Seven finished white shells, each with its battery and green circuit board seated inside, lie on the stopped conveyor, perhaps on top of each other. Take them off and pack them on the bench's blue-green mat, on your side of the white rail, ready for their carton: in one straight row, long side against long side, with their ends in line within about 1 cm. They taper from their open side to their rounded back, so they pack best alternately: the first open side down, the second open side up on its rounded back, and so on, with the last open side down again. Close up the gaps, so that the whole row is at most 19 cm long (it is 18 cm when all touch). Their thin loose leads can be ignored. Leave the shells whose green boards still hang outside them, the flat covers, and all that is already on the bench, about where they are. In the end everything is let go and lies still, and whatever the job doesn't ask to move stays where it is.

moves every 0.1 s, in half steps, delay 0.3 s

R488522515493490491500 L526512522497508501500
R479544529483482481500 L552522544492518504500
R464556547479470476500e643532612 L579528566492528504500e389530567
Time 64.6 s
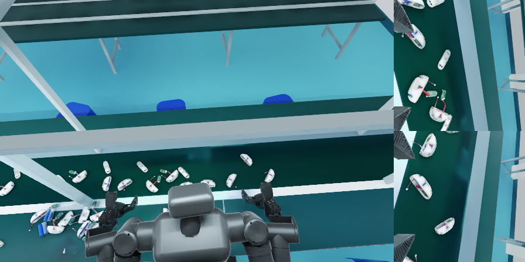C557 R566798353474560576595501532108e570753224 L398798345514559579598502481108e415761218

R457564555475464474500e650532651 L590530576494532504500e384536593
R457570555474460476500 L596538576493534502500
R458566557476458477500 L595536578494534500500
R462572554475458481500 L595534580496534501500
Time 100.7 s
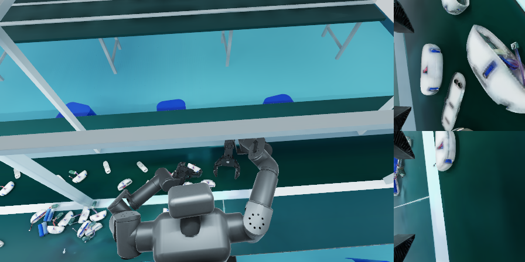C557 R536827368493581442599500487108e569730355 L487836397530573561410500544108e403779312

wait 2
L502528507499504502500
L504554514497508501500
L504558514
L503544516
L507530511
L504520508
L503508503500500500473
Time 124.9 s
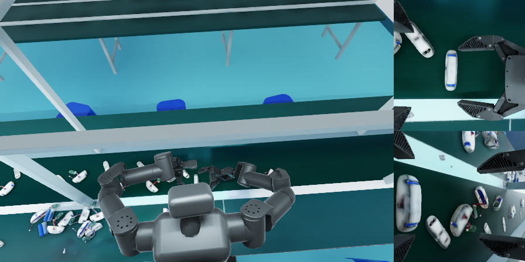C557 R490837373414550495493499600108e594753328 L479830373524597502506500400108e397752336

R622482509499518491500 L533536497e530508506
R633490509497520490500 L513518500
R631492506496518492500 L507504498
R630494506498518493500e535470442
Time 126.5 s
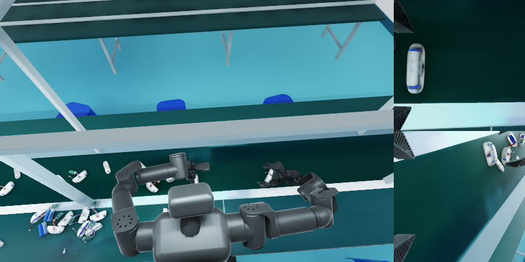C557 R591830382431563536546499589108e616732302 L491838374524597501506500400108e410755340

R545528503501508498500e486548504
R518518502e491530497 Le496488505
R505508498 Le496488505
L497498503
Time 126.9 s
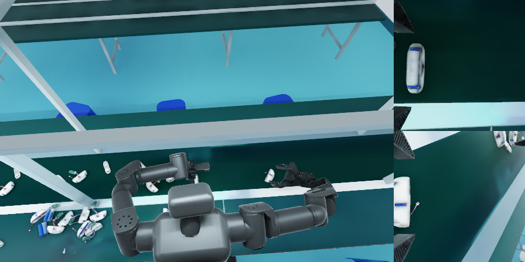C557 R606834383435564542553498585108e614738303 L491838374524597501506500400108e410755340

hold
hold
hold
hold
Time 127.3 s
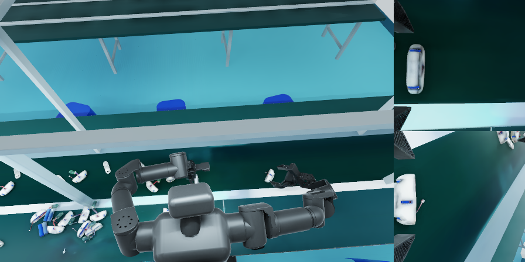C557 R607834383436564542554498584108e613740303 L491838374524597502506500400108e410754341

hold
hold
hold
R494526506 L504528501
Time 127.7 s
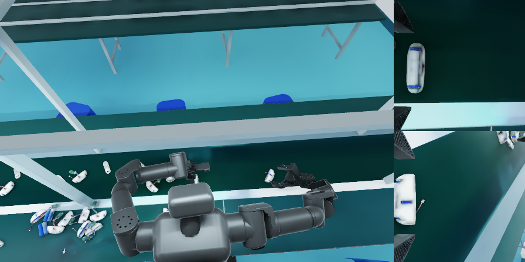C557 R607835383436564542554498584108e613741303 L491838374524597501506500400108e410754341

R485554512 L507556505
R477556511 L504562499
R481544510 L505548498
R490526509 L504530499
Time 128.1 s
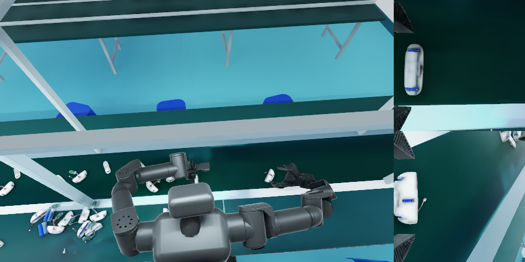C557 R606840384436564542554498584108e611745305 L491843375525597502506500400108e411755340

R492516506 L504522499
R497506503500498500473 L504512499500500500473
R499500502500498500473e492512504 L503504499500500500473
R500496506502500501477 L503500499501500498478
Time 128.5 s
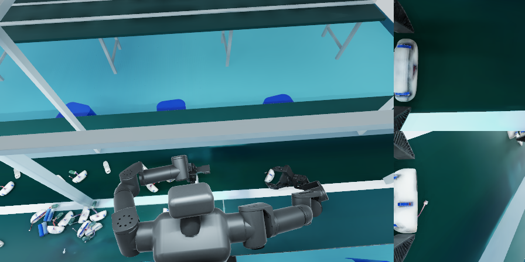C557 R603847385436564542554499584108e606753308 L492850375524597501506500400108e413758339

R501498503501502503486 L502500501501500498487
R500500500499500502486 L500502500500500500487
R499500502500500500486 L500502500500500500487
hold
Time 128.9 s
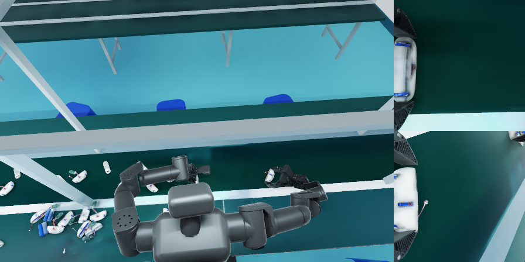C557 R603847385435564542553499585096e605755308 L492850374525597501506500400096e413758339

hold
R503484499 L501486498
R502470501 L501472498
R503444499 L502444501
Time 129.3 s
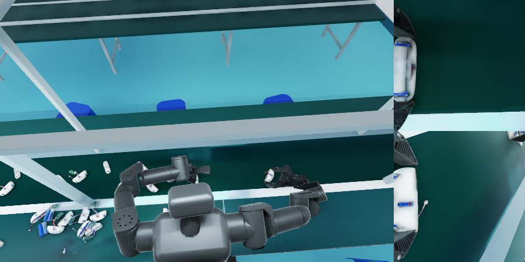C557 R603847386435564542553499585096e606753307 L492850374525597501506500400096e412758339

R498424499 L501422504
R477438498512490491490 L480426491504514501490
R455462497522482485490 L456440476503530503490
R425480490528474482490 L420462455504540508490
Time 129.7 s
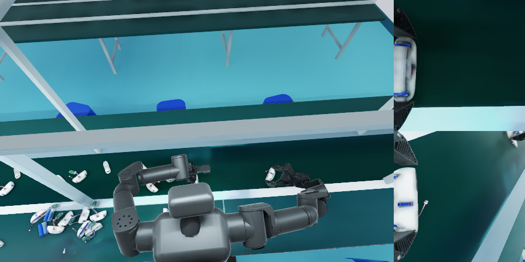C557 R603837385436564542554499584096e611744305 L492841374524597501506499400096e409754340

R419482490531470477490 L402470446506546508490
R412484492534470476490 L394480435502550507490
R411484494534470476490 L392484434502550505490
R409488493532468475490 L390490433502548505490
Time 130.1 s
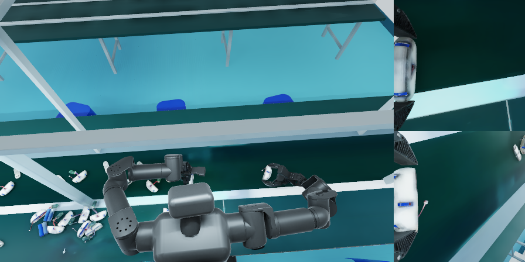C557 R591832384439566543536475590096e616733301 L479832365521598497479501402096e397741340

R410486496532468475490 L391494430500548506490
R410486496532470475490 L391496430498548506490
R410486496532470475490 L392498432497546503490e424472409
R406488495532468475490 L392500432497546501490e430486399
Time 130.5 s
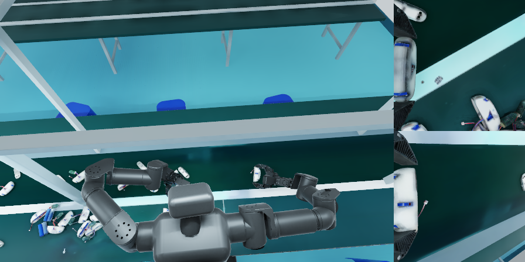C557 R573832382442567545508449586096e617727299 L458830351516598491445502417096e378728329

R406490495532468475490 L395504431497546501490
R406490495530468475490 L395506431496546501490
R405490494530468475490 L394508435496544501490
R403492493530468475490 L393514437494544498490
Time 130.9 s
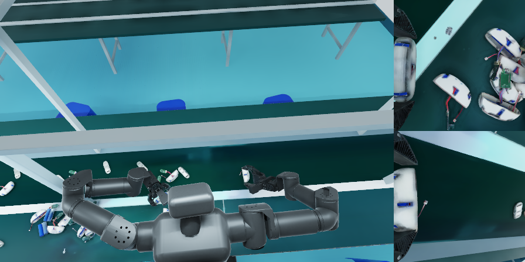C557 R554831380446568549473431567096e618725299 L434830335510598484416500446096e364722310

R403494491530468475490 L397518438494544498490
R405498488528468474490 L411522447496538499490e488516443
R403500485526470473490 L427524455494532498490e492516461
R403500485526470473490e483564507 L452528468494524498490
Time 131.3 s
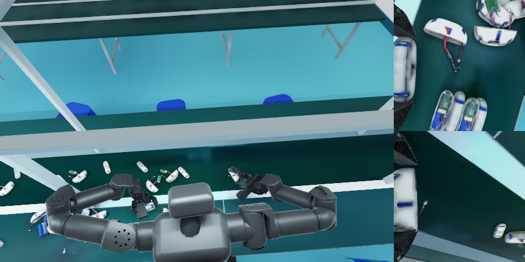C557 R539830380448568552448427544096e617729300 L415833323505598479403499475096e359722296

R403500485526468473490e479570505 L471530481496518499490
R407504486525470473490 L488518492498510499490
R407502488525468473490 L495504496
R404498489525466473490
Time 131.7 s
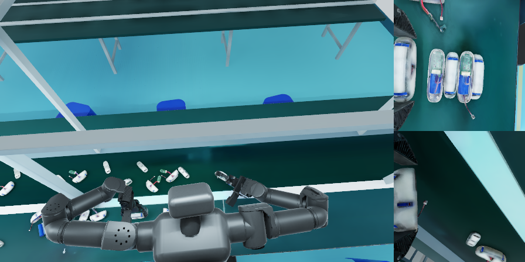C557 R519831378453569555422438511096e613741304 L403838316501597476400500495096e358724291

R407498493525468471490
R405498494525468471490
R405500492525468471490
R406502495525466471490e437558539
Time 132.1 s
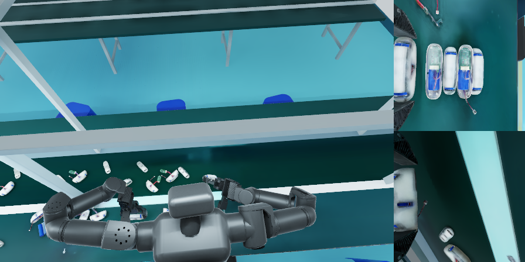C557 R504832376456570556411456485096e606752308 L403839316501597476400500495096e358724292

R407506493524466468490e430556543
R420506497520472473490
R427504497518476479490
R451508500515482482490
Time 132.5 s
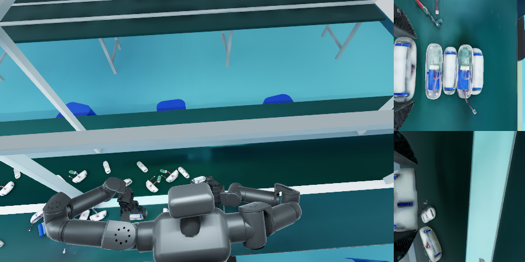C557 R487834374459570558411483458096e595763317 L403839316501597475400500495096e358724292

R463512497508486488490
R483508500505494493490
R494500500
hold
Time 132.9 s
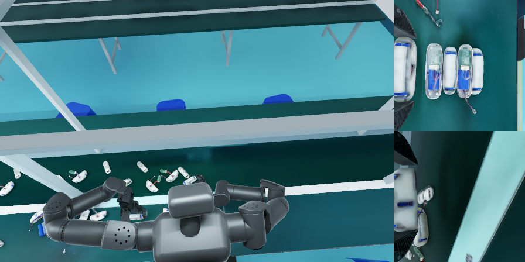C557 R476836373460570560416500445096e585768323 L403839316501597475400500495096e358724292

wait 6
R501528498499500502490 L498528495
R502558494497502503490 L495554490503498499490
R506566489 L496556482
R503550491 L498546480
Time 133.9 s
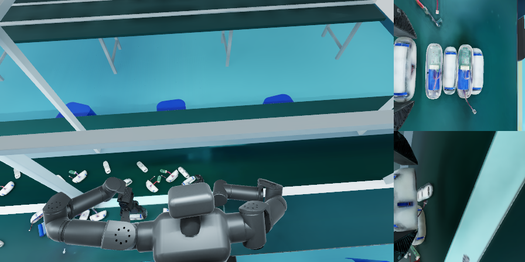C557 R475837374460569561417501444096e583769323 L403840316502597476400501495096e358724293

R501530496 L502530482
R501522496 L501520479
R501512498 L502512482
R501508498 L504506482
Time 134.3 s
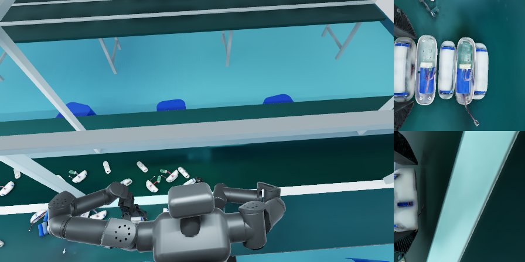C557 R476847373460570560416500445096e581772321 L402850313502597477400500494096e359726295

R499504497500500500514 L504502489
R499502497500500500513 L503502491
R499502497500500500511 L504500495
R501504498500500500506 L504500495
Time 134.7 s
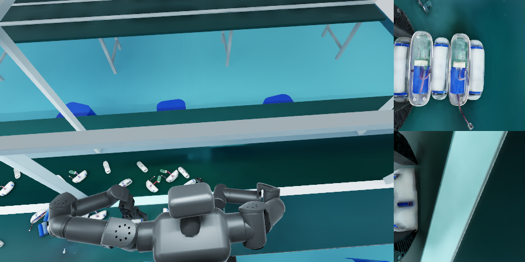C557 R476848373460570560416500445097e581772321 L402851311502597477400500494096e359727295

L504500495
L503500497
hold
hold
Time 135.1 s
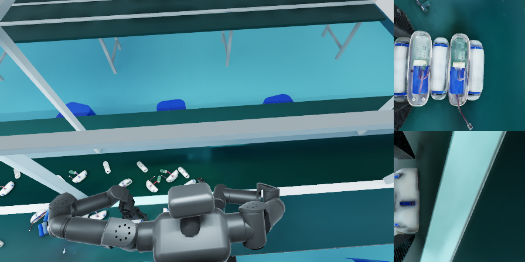C557 R476848373460570560416500445108e581772321 L403851311502597477400501494096e359727294

R501498498 L501500498498500499514
L501500498500500500514
R505482493 L500500500500500500511
R510470491 L499498504500500500506
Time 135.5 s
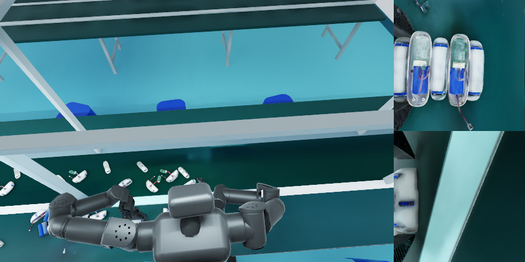C557 R476848373460570560416500445108e581772321 L403851310502597476400501494096e359727294

R514446484 L498484506
R519426481 L497470508
R541428487 L500446513
R565442497 L501428515
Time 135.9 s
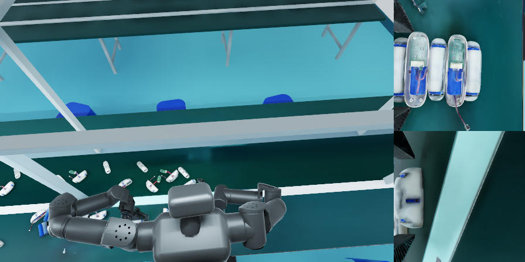C557 R477843370461570559416499445108e585770320 L403850310502597475400500495108e358726293

R601454508 L492438542514492507500
R619456510e595416449 L481456561524484515500
R633460515e592402439 L471468581532478518500
R633466513 L463476597536476517500
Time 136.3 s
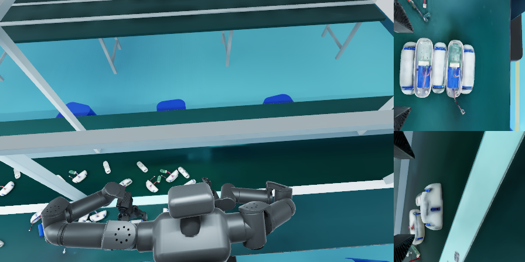C557 R489831367459570559417498444108e597759317 L401839313499598478400498493108e357725286

R635468514 L457482604538474518500
R635470514 L455486603538474518500
R621476513 L456492601539474516500
R606480512 L456496599540474514500
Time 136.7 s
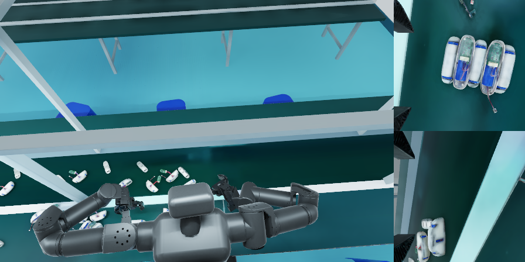C557 R514824369459569559417498444108e612740306 L393834331488599501404489473108e357725279

R578486508 L458502593540476512500
R561492507 L459506592541478510500
R531496502 L463514576533480508500
R514500503 L467518563530484506500
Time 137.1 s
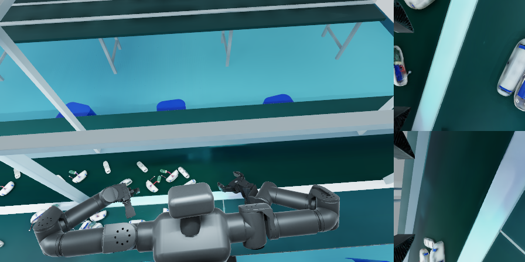C557 R535819372460569560417499445108e618722298 L384833354474593528413490452108e357725280

L474522544521490505500e506526525
L482526526514492503500e507530515
L490518511508494501500
L498510499
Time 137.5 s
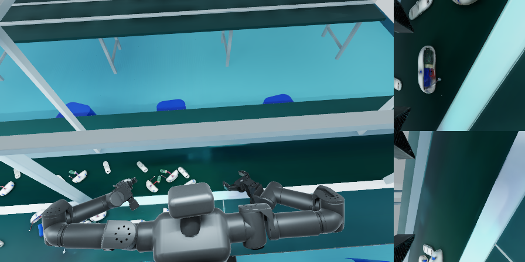C557 R538819372460570560416500445108e619718296 L377835368466583544419499441108e357727287

hold
L501498504
L501498504
L501498504
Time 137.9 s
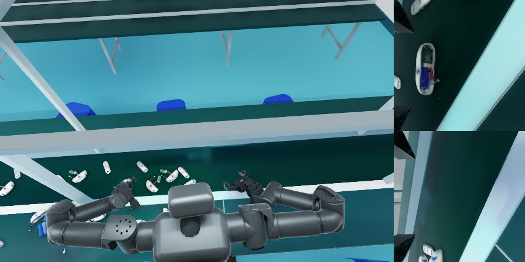C557 R538819372460570560416500445108e619718296 L376838369465581546421500439108e358729289

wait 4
L493526508
L488552515
L488556509
L490548503
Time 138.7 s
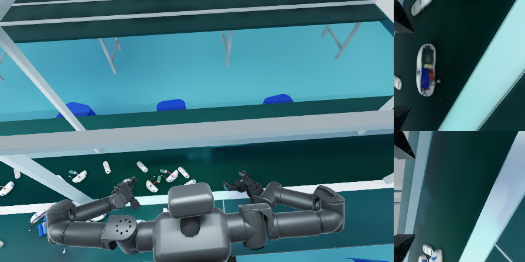C557 R538819372460570560416500445108e619718296 L375840371465581547421501439108e359731291

L492532499
L494522498
L497512497498500499473
L499506497498500499473
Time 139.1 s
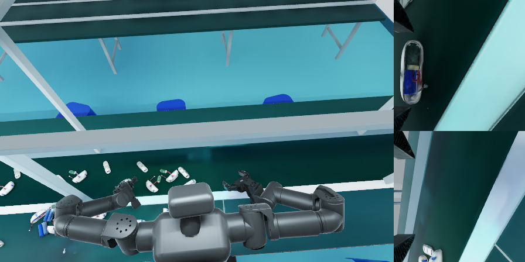C557 R538819372460570560416500445108e619718296 L373848373465581547421501439108e360734296

L499502496498500499478
L499500497500500500486
L499502497500500500486
L499502497498500499486
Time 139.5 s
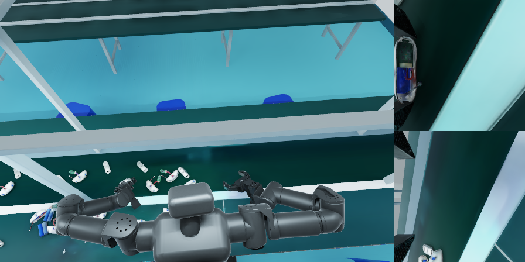C557 R538819372460570560416500445108e619718296 L373849373465581547421501439096e361735297

hold
hold
L501486498
L501472498
L499442502
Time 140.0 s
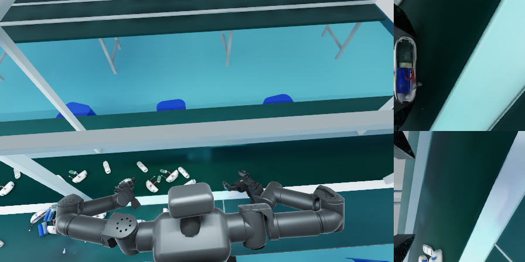C557 R538819372460570560416500445108e619718296 L373849373465581547421501439096e360734296

L500420506
L507432498490502499490
L516452484475506498490
L526462469466510494490
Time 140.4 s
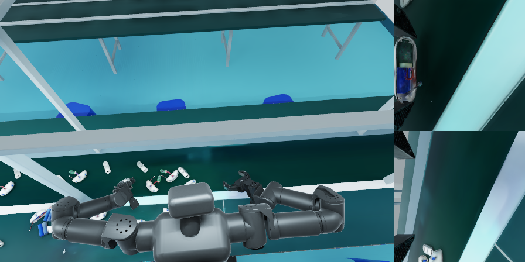C557 R538819372460570560416500445108e619718296 L373840371465582545421499439096e359730292

L532466458460512492490
L533470454458514492490
L529474455460514492490
L529480453461514490490
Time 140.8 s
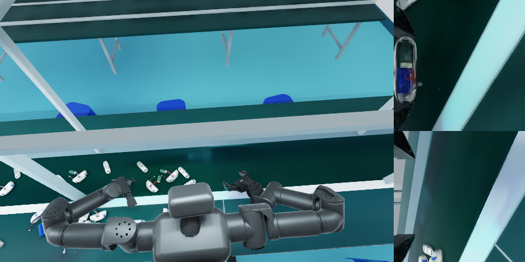C557 R538819372460570560416500445108e619718296 L378834361471593523417487446096e358726289

L531484449458514487490
L531486449458514487490e510514538
L530488451460514486490e512520538
L533496442459514483490
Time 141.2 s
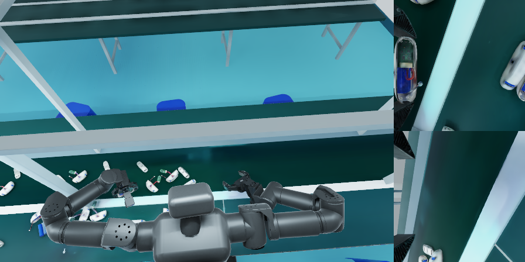C557 R538819372460570560416500445108e619718296 L385831348480598494410480460096e359725294

L530496440457514483490
L531498443457512483490
L530500440457512483490
L530502439459514479490
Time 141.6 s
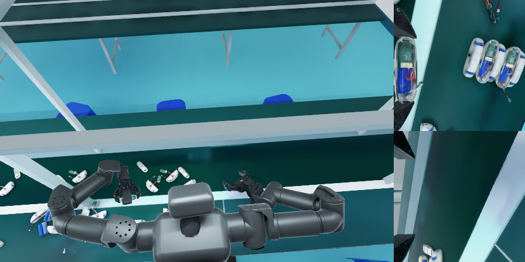C557 R538819372460570560416500445108e619718296 L393828336490594466405481476096e362728303

L529506436459512479490
L524510445464510483490
L521514452469508485490
L513516469477506488490e531542526
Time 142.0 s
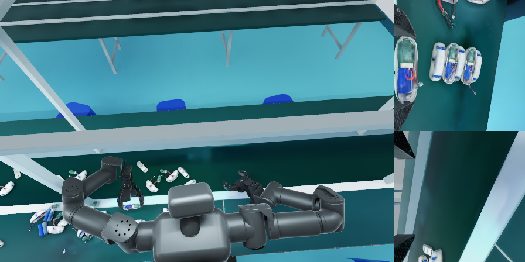C557 R538819372460570560416500445108e619718296 L401828322500578437401493490096e368734314

L505518480482504490490
L503512491491502495490
L501504498
hold
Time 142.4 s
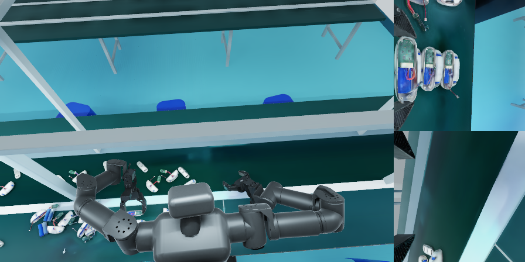C557 R538819372460570560416500445108e619718296 L403831316505567426400500494096e373740319

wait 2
L499534502507502498490
L499568504514504496490
L501562498510504497490
L505542498
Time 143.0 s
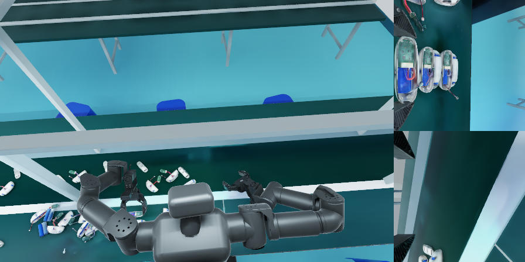C557 R538819372460570560416500445108e619718296 L403834316503568427400501496096e375744320

L504526499
L501516498
L500508500
L500504500
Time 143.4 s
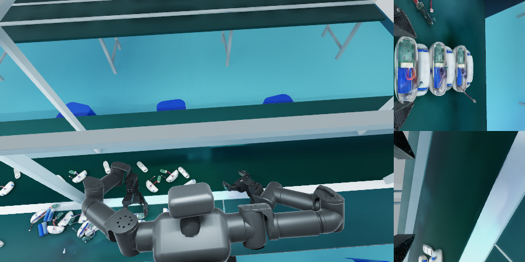C557 R538819372460570560416500445108e619718296 L403844316503571430400502498096e377749320

L500502500500500500514
L500502500500498500513
L500502500500498500510
L500502500499500502506
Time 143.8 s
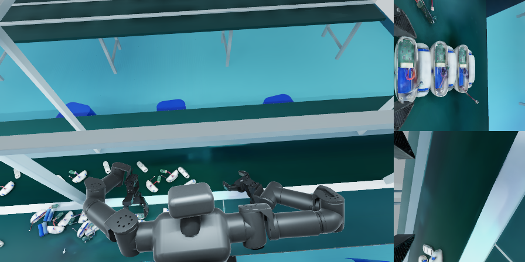C557 R538819372460570560416500445108e619718296 L403845315503571430400502498097e378750320

hold
hold
hold
hold
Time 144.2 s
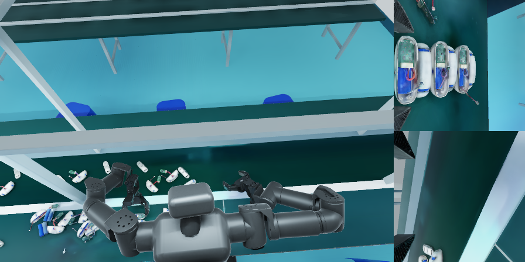C557 R538819372460570560416500445108e619718296 L403845315503571430400502497108e378751320

L499498502
L499496502
L499484508
L500470513
L496446522
L496430528
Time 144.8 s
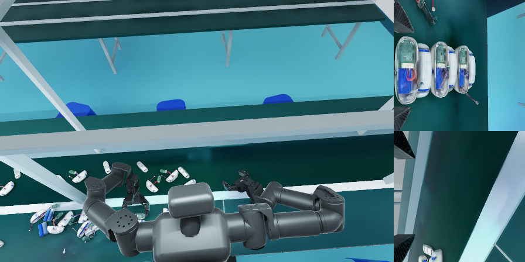C557 R538819372460570560416500445108e619718296 L403844316503571429400502497108e378749320

L520444541507494505500
L543466545512488508500
L573480551516484508500
L589488559520480509500
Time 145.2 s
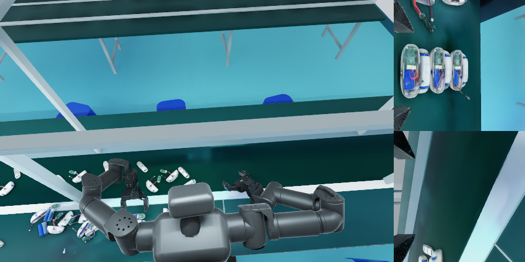C557 R538819372460570560416500445108e619718296 L404833322504572431400500495108e375742321

L597492562522480510500
L598494560520480509500
L600498559518480509500e513512511
L600500559520478509500e519518513
